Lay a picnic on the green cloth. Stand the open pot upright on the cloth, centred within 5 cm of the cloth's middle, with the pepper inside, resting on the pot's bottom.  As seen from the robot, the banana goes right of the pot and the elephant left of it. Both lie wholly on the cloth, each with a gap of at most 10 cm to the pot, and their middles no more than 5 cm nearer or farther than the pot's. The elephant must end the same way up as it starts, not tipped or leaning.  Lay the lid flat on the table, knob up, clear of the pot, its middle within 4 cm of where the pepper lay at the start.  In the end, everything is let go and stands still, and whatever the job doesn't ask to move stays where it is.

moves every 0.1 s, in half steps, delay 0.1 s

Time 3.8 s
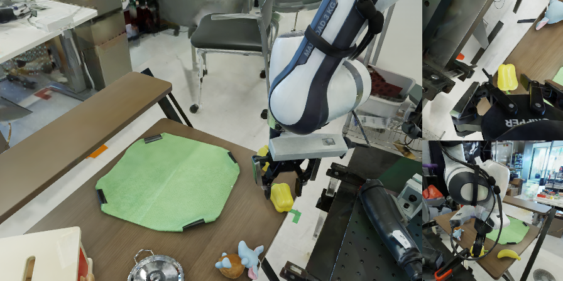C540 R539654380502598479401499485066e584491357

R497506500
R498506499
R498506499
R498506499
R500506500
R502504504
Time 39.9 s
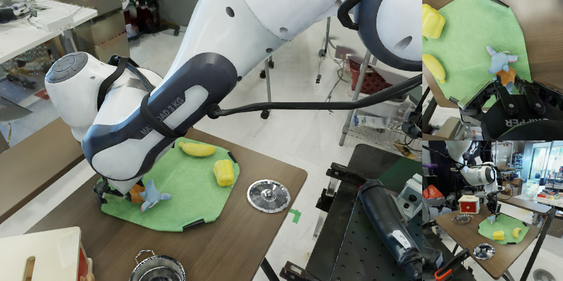C540 R458653381512598517442521421033e550530339

R496510499
R497506500
hold
hold
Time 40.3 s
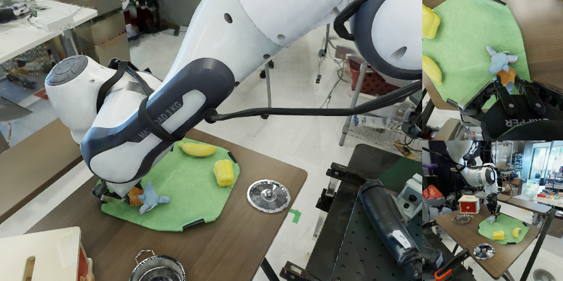C540 R458655381512598516441520421033e550532339

hold
hold
hold
hold
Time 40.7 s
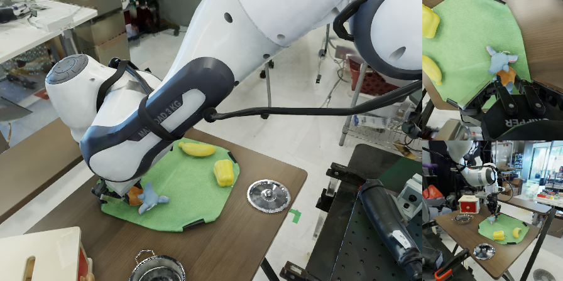C540 R457654381511598516441519422033e550532339

hold
R503498500498500499522
R503498500498500499522
R503498500498500499522
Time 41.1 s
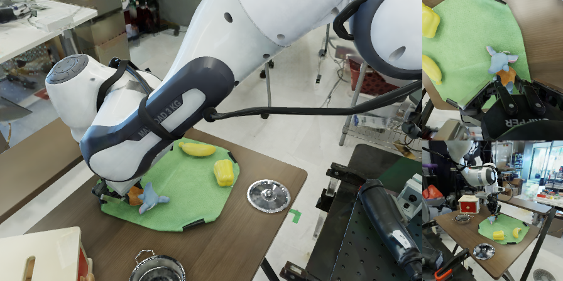C540 R457655381512598515442519421037e550532339

R500496500500500500514
R495472496500500500505
R493448492
R506412469499504502500
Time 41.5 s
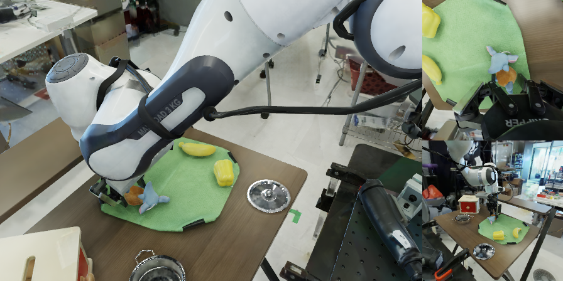C540 R457654381512598515442519421055e550531339

R521382448496508502500
R557390405492518504500
R592410372491528506500
R621442346488534509500
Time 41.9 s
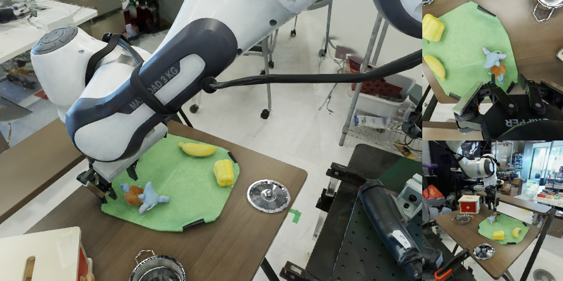C540 R456641374509599511439515422055e552521338

R637466335490536510500
R647486335490538513500
R646494340492538514500
R628502371494534511500
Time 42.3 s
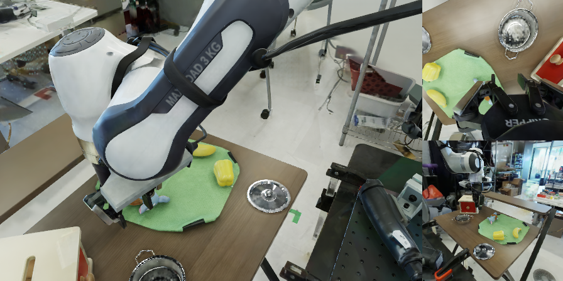C540 R468638351505600503427506432055e558502333

R608504401496528509500
R576504442500522507500
R552504471500516507500
R533498490501512506500
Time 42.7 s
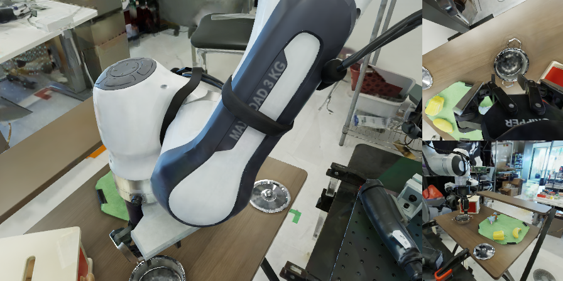C540 R480641336502600499420501440055e562494328

R521492498502510504500
R516488502504508505500
R513486502504508505500
R515488504504508505500
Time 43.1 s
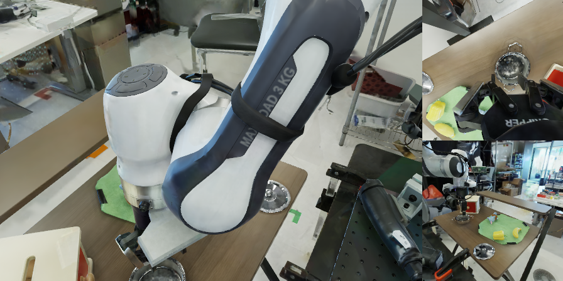C540 R481642334502600499419501441055e562493328

R515488504503508502500
R515490504503506502500
R510490503
R504494501
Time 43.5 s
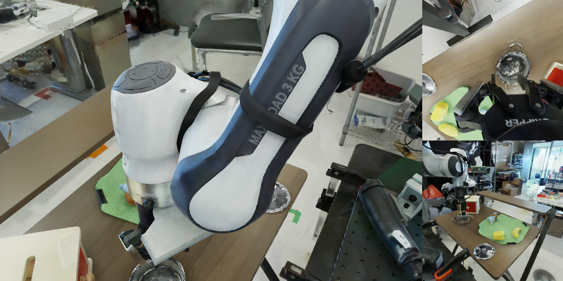C540 R483641335500600499418500443055e563492328

hold
hold
R497504500
R496504502
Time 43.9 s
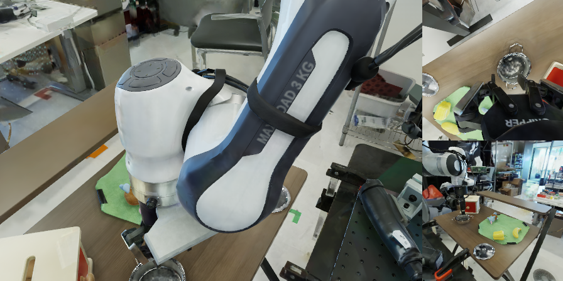C540 R484640335500600500417500444055e564491327

R496504502
R496504502
R496504502
R496504502
R496504502
R497504500
R510522507500502500500
R522538511500506500500
R521564508500506500500
R516584505
R508580499
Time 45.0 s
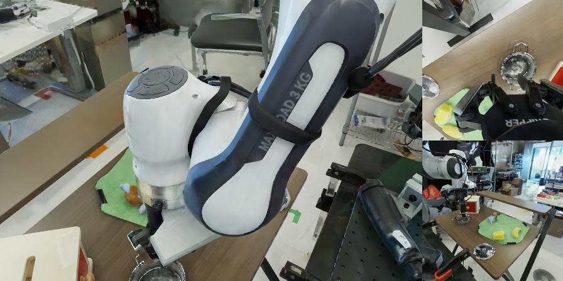C540 R486644336500600500416500445055e563493328

R502570497
R494550498
R487534500
R486518502
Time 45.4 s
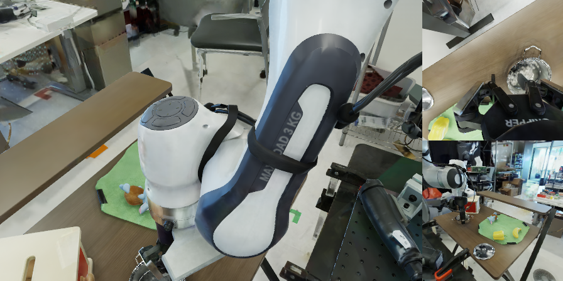C540 R488654336500600499416500446055e559498329

R486510502
R489506502
R490504503
R492504501
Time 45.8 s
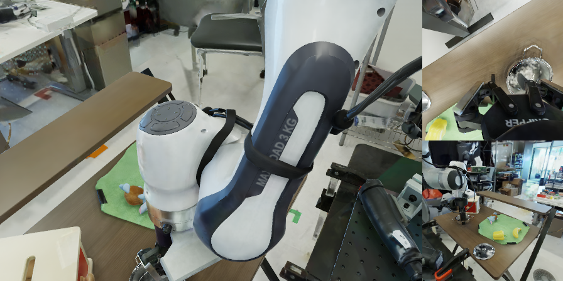C540 R487655336500600499416500446055e558499329

R493506502
R494506501
R497506500
R497504500
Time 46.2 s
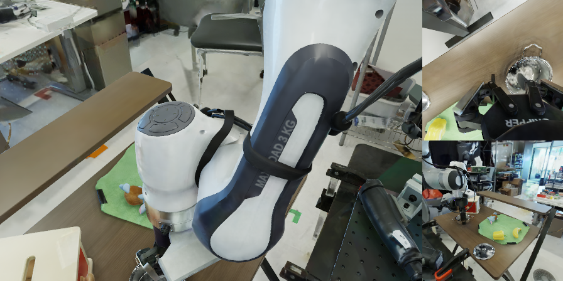C540 R487656336500600500416500446055e558500329

hold
hold
hold
hold
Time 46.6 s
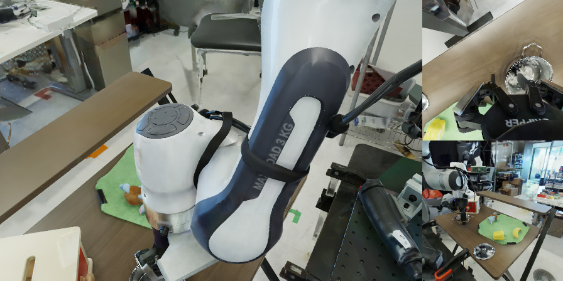C540 R486656336500600500416500446055e557501329

hold
R503498500500500500460
R503498500500500500460
R503498500500500500460
R503498500500500500460
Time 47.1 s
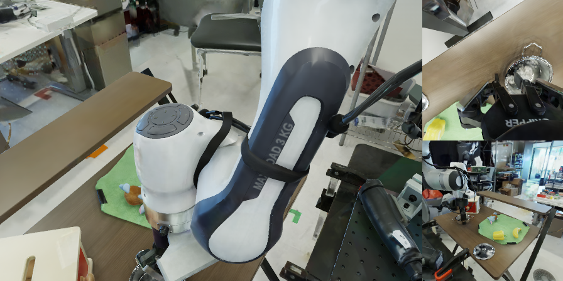C540 R486656336500600500416500446035e557501329

R503498500500500500469
R503498500500500500480
R503498500500500500490
R503498500500500500490
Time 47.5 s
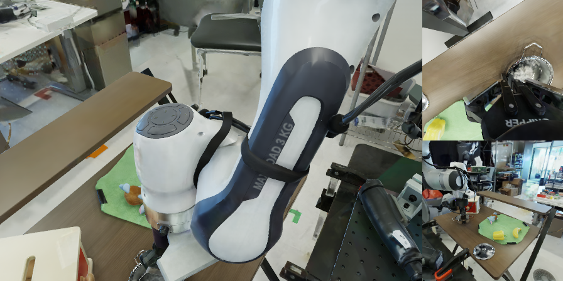C540 R486656336500600500416500446010e558500329

R503498500500500500490
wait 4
R505476504
R510452507
R531424539500498500490
R554402568498496499490
R576400608498492496490
R589406635498488496490
